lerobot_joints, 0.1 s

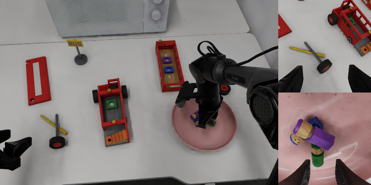R joints 11 112 -65 -19 60 -37, 307 -308 41, -15 -31 -94, 87 -50 2, 32. L joints 3 48 -18 -53 36 65, 216 224 178, 63 -40 -67, -42 -90 15, 59. Camera 0 -54 693, 53 -4 -85, -7 -100 0
{"right_j1.pos": 10.5, "right_j2.pos": 112.4, "right_j3.pos": -65.2, "right_j4.pos": -18.7, "right_j5.pos": 59.7, "right_j6.pos": -36.8, "right_grip.pos": 33, "left_j1.pos": 3.2, "left_j2.pos": 48.3, "left_j3.pos": -18.3, "left_j4.pos": -53.5, "left_j5.pos": 35.9, "left_j6.pos": 64.6, "left_grip.pos": 59}

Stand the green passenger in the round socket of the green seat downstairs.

{"right_j1.pos": 10.6, "right_j2.pos": 114.2, "right_j3.pos": -64.2, "right_j4.pos": -18.5, "right_j5.pos": 58.2, "right_j6.pos": -36.6, "right_grip.pos": 32, "left_j1.pos": 3.2, "left_j2.pos": 48.3, "left_j3.pos": -18.3, "left_j4.pos": -53.5, "left_j5.pos": 35.9, "left_j6.pos": 64.6, "left_grip.pos": 60}
